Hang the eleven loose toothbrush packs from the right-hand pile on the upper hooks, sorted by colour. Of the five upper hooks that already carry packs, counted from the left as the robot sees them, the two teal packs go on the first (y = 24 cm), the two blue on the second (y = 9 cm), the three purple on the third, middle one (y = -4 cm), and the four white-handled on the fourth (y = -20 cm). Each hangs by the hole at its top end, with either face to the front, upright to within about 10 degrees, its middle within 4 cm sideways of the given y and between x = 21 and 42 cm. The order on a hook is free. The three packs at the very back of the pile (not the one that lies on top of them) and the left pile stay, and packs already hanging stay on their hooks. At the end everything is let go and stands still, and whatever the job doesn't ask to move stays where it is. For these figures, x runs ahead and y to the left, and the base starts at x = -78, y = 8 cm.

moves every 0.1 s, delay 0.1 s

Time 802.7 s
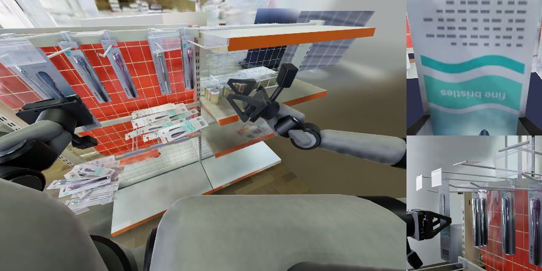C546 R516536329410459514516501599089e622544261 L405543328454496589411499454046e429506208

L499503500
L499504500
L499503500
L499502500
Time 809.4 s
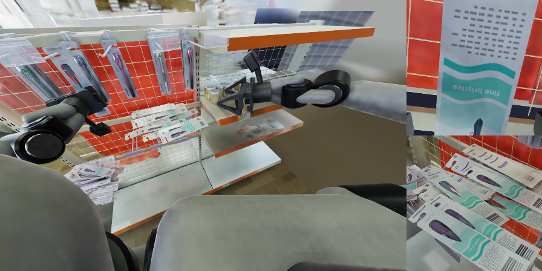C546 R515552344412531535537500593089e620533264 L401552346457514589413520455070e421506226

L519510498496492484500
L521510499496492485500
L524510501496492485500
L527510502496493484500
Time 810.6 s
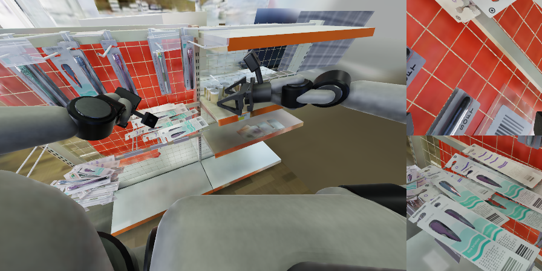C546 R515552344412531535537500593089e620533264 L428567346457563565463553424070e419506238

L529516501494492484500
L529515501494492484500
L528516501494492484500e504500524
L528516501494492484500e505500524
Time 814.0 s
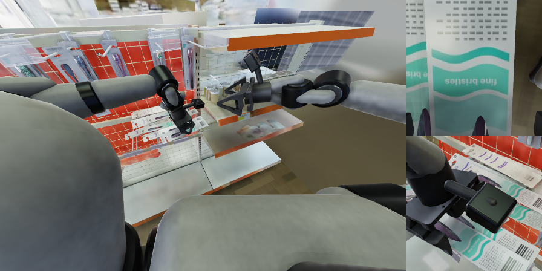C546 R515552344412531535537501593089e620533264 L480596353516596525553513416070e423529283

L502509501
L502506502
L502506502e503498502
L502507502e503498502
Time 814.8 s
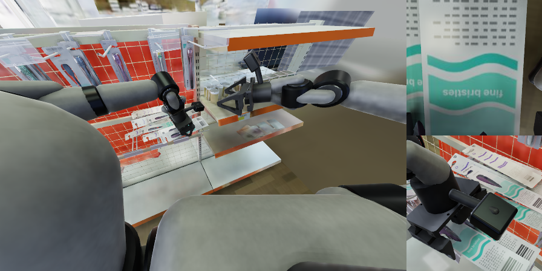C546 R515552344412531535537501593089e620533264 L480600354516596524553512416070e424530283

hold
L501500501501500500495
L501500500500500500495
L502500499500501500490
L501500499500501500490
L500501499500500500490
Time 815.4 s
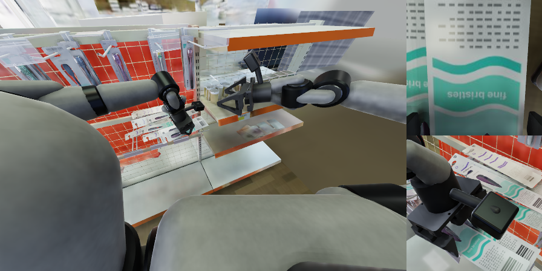C546 R515552344412531535537501593089e620533264 L480600354516595525553514416059e424530283

L499501499499500500493
hold
hold
hold
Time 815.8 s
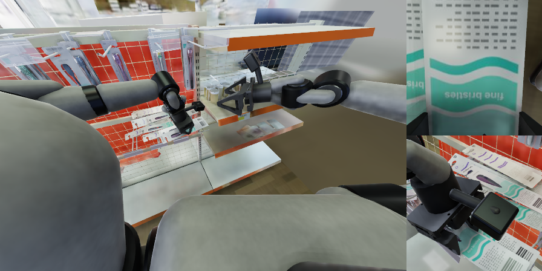C546 R515552344412531535537501593089e620533264 L481600354516596525553513416050e424529283

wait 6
R500497497501499504500 L500492500500500500495
R500494494503498508500 L500484500500500500495
R499493492504497510500 L494477499502504504495
R498495490503496509500 L488475497504508507500
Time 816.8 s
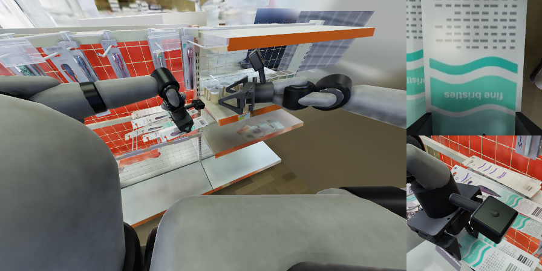C546 R516550343410524535537502593089e620536262 L481596354516596524551513415046e424527283

R499494490503496510500 L481478497505511511500
R499493490504496510500 L478482496505512512500
R498495490504496510500 L480483496505512513500
R498494490504496510500 L481482497505512514500
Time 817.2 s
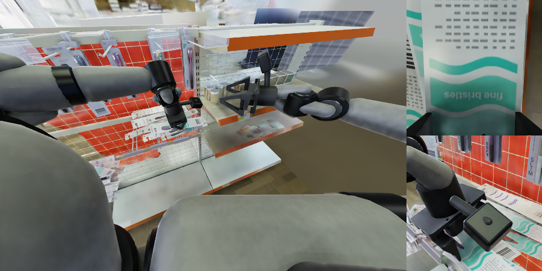C546 R516546340406509532533503595089e622541259 L473589352504596528535525409046e424517277

R499496489503496509500 L483482497505512514500
R499495489503496509500 L484481497505511514500
R499495490504496510500 L485481497505510515500
R499495490504496510500 L486481498505510515500
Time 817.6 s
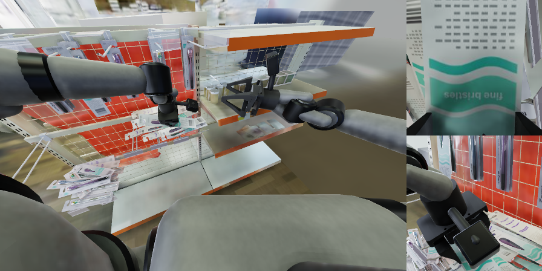C546 R516543337404495528528503596089e622545257 L465583350488594533513535407046e425509270

R498496489503495509500 L487481498505511515500
R497495488503495509500e501499502 L486481498505510516500
R498495489504496510500e501498504 L487481497505510516500
R497490487506495509500 L489481498505511515500
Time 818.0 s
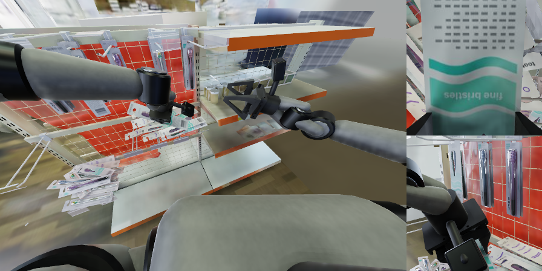C546 R516542334405480524524505597089e622546257 L458577348472587541492541409046e427502264

R498489488506496509500 L489483498504511515500
R497495489503496509500 L486483497504509516500
R497497489502495510500 L487484497505510515500
R497495488503495510500 L489485498505511515500
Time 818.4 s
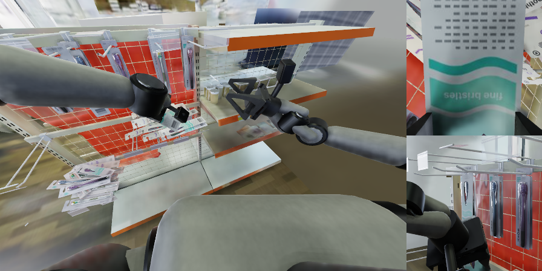C546 R517537331408466518519500598089e622546258 L453571347460577550469540414046e429497257

R498498493502497506500e499491510 L488486498505510515500
R499501497e500490507 L487487498505510515500
R496497495 L488488497504511515500
R496494494503498500500 L488490497504511515500
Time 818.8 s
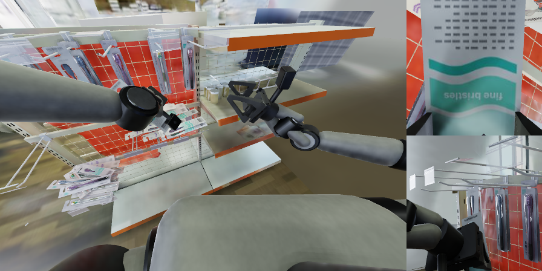C546 R517538330410459517517502598089e622545261 L446567345452564560449535422046e430494250

R497498495 L488490498505512514500
R497498495 L489491498505512514500e493506479
R498499496 L488493497505512514500e491510480
R499500498 L488498495504511514500
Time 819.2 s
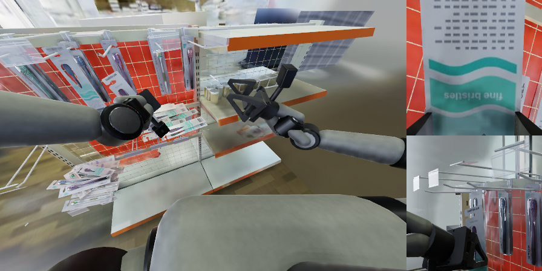C546 R516537329410459515516501599089e622544261 L441562344450548573429526434046e430495241

L487502493503511514500
L491493498506512514500e485520475
L489495495505510513500
L489501491502510513500
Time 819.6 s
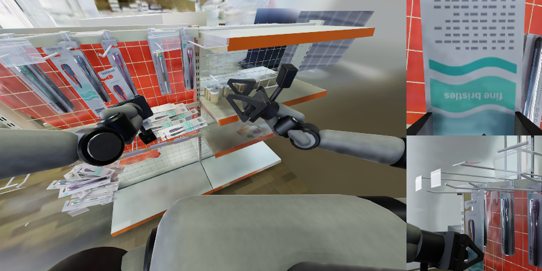C546 R516537329410459515516500599089e622544262 L436560343454532583415513448045e426500233

L494488494502508509500
L496481497502504505500
L500481499502503502500
L503484500e497510485
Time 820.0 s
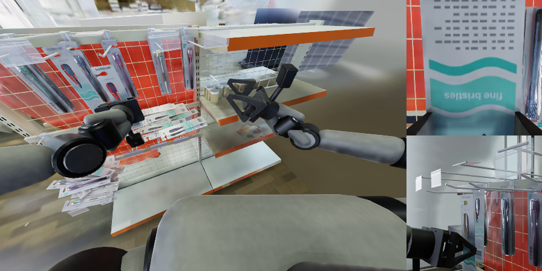C546 R516536329410459514516500599089e622544262 L433557340457525587410502456045e424505223

L503484501
L500490499
L499498498
L502493500
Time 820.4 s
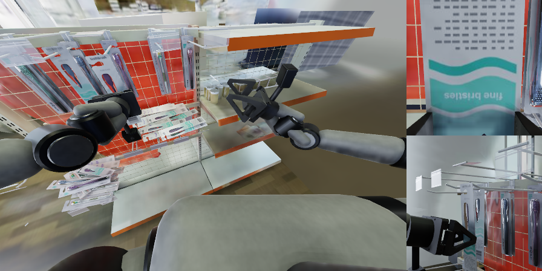C546 R516536329410459514516500599089e622544262 L433551340458524588410502457045e424507218

L503490501
L502491500
L502491500
L502491501
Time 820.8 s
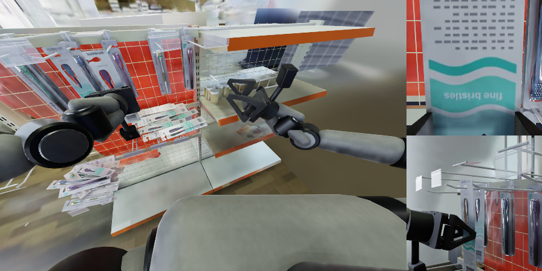C546 R516537329410459514516500599089e622544262 L433548340458524588410502457045e424508216

L502494501
L502497500
L503499500
L503499501
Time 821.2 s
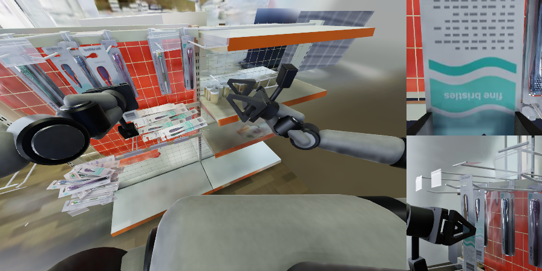C546 R516536329410459514516500599089e622544262 L433546340458524588410502456045e425508215

L503499501
L503499501
L503500501
hold
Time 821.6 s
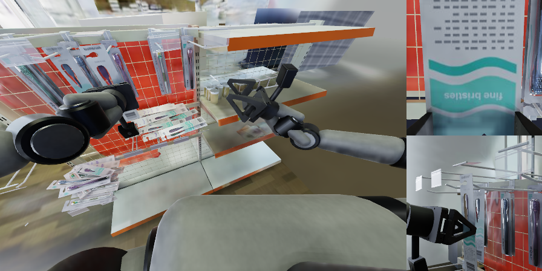C546 R516536329410459514516500599089e622544262 L433546340459524588410502457045e425508215

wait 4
L498501503499499501500
L497502506
L496503508
L493504507
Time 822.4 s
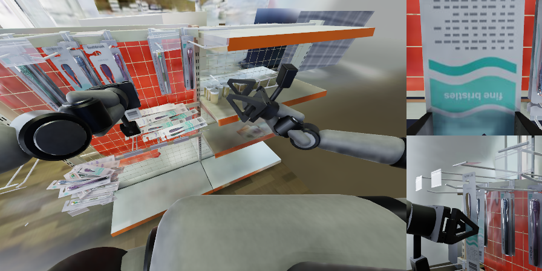C546 R516536329410459514516500599089e622544262 L435546342460525588409502458045e424507217

L494500506
L495502505
L496504506
L496506506
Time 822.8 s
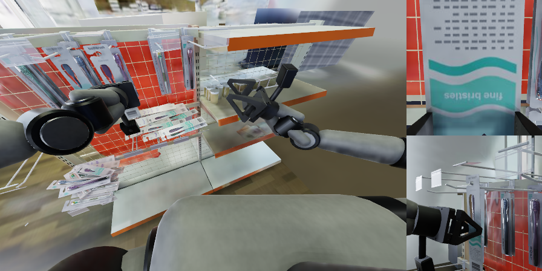C546 R516536329410459514516500599089e622544262 L433547344459525588410501457045e424505220

L497504504
L498501502
L498500501
L498500501
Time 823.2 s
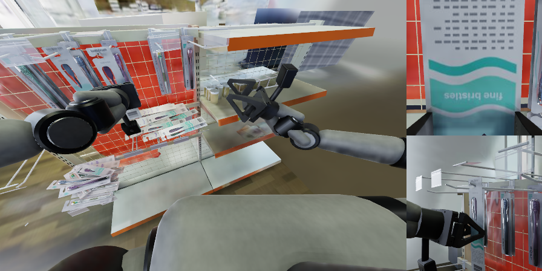C546 R516536329410459514516500599089e622544262 L433548345459525588410501457045e424505222

L497500501
L497500501
L498500501
hold
hold
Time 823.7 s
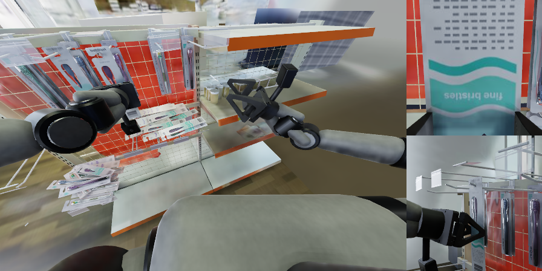C546 R516536329410459514516500599089e622544261 L432548345458525588410501457045e424505222

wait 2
R499505504498502494500 L499501500499500501500
R499509508496504488500 L499501501
R501510512496506486500 L497504507
R501508512496506486500 L496507512
R500509511496505487500 L491507522499499500500
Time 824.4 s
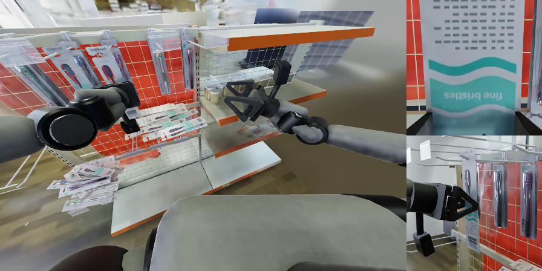C546 R515540331405474519519502598089e623544259 L431548347458525587410500457045e424504225

R501506510497504489500 L488505530
R501506509497504491500 L488504529e495499530
R501506509497505491500 L489507527499499500500e495502529
R502507511497505490500 L486510528498498500500
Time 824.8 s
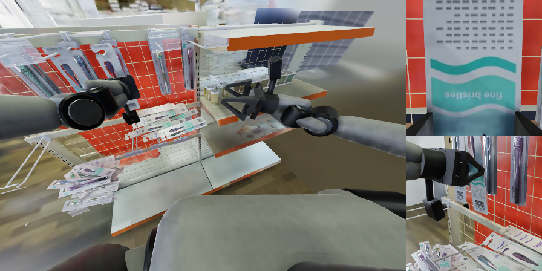C546 R515544334403491524524503597089e623543258 L427548359457524587411501455045e423501236

R501506509498504491500 L487508524
R502506511497505491500 L490505526499499500500
R502508511496505489500 L489505529499499500500
R501506509497504491500 L491504523
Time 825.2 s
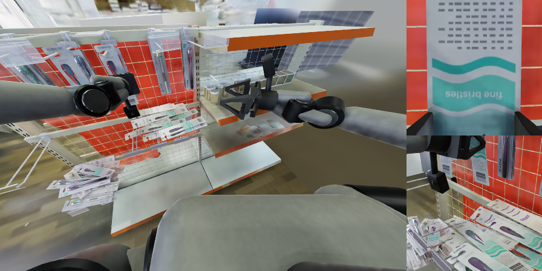C546 R515547337404505529529502596089e622540259 L421549369455525585412501453045e423502247

R501504509497504492500 L494506518
R502507509496504492500e497498504 L493506518499499500500
R502505509497504493500e497500504 L493504518
R502509507496504495500 L496505512
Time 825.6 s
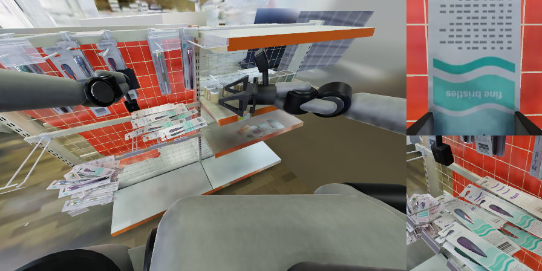C546 R515547340407517532532499595089e621536261 L417549378453524585413501451045e423503255

R502513506495503495500 L497505509
R502506506497503495500 L498504508
R502504507498503495500 L498504507
R501504505498503496500 L498504507498500500500
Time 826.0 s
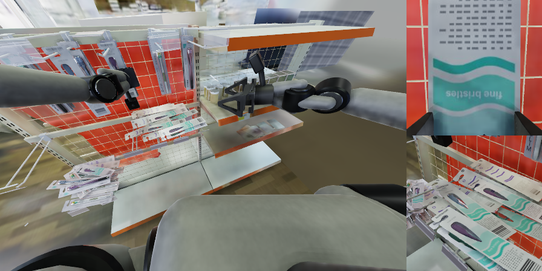C546 R515551342409525533535501594089e621535262 L416550382453524585413501451045e424504258

R502504505498503496500e498501503 L498504507
R502504505498503496500e498502503 L498504506
R502506505497503497500 L499504505499500501500
R502508503497502498500 L500504503
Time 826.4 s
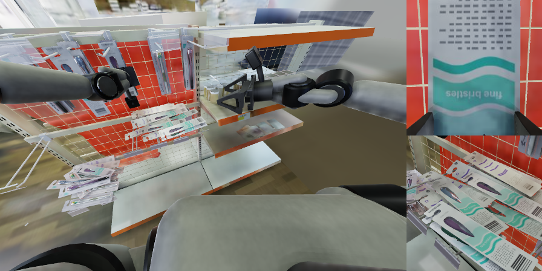C546 R515550343411530535536498593089e620534264 L414550384452525584413501451045e424504261

R502504503 L501504501
R503502503 L501503500
R502502502 L500504499
R502502502 L500504499
R502502502 L500504499
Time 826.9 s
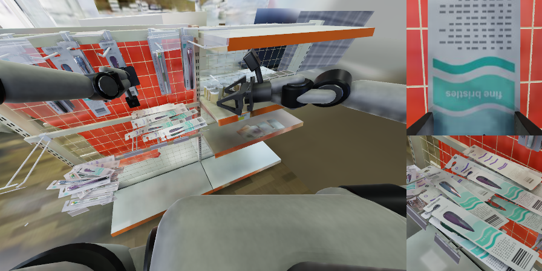C546 R515551343412531535537499593089e620533264 L415550385452525584413501451045e424504261

R501502501 L500503499
L500503499
L500503500
L500502500
L500502500
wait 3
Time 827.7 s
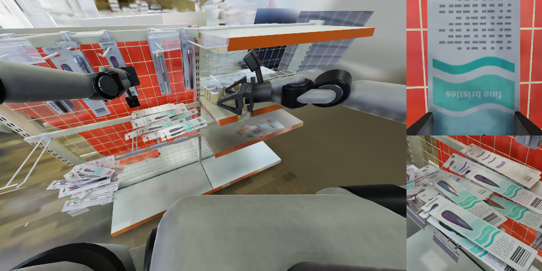C546 R515552344412532536538500593089e620533264 L415550385452525584413501451045e424504261

L500501500500500500518
L500501500500500500518
L500499500500500500510
L500497500
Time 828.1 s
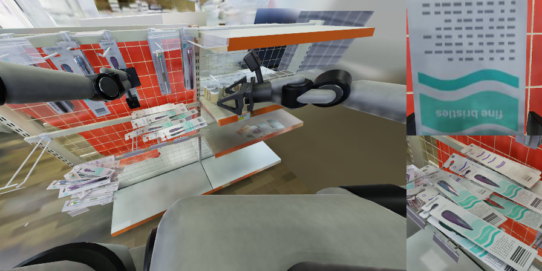C546 R515552344412532536538500593089e620533264 L415551385453526584413500451062e424505262

L500497500
L500498500
L507495488501499499500
L515493475
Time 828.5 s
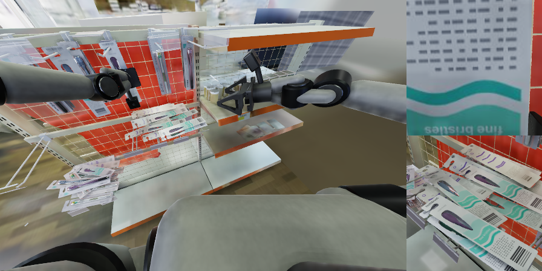C546 R515552344412532536538500593089e620533264 L415551384452526584413500451062e424504261

L520504475502494497500
L516515482504488496500
L518523488503490496500
L525530489501491494500
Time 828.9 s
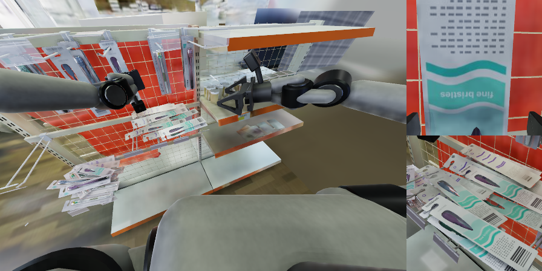C546 R515552344412532536538500593089e620533264 L421553376444525579419505442062e424504259

L522528489501487492500
L518522493501491494500
L519524492500491492500
L518526487500486489500
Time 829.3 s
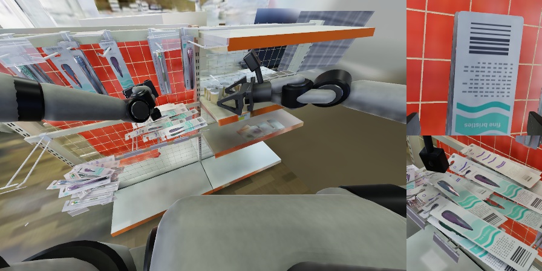C546 R515552344412532536538500593089e620533264 L429562373436529571429513431062e426507267

L522527487499486487500
L525525489499488487500
L520520490500487486500
L518520489499487485500
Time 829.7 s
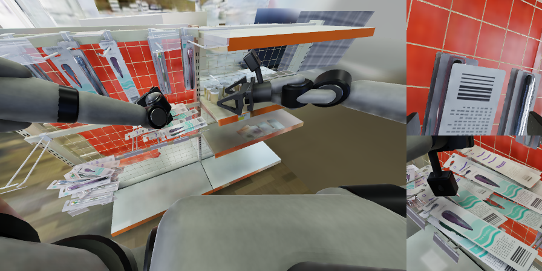C546 R515552344412532536538500593089e620533264 L435571368429540557448524418062e428511275

L517519490499487485500
L516519490498487485500
L514519492497488485500e511502513
L512518493497488485500e511500511
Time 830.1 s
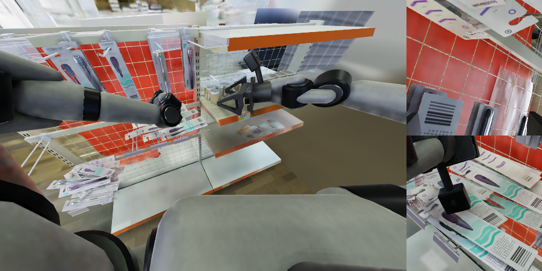C546 R515552344412532536538500593089e620533264 L441579363429557543470530410062e431515281

L511513497499489486500
L510512499499489485500
L507517497496489484500
L503520495495489484500e500506505
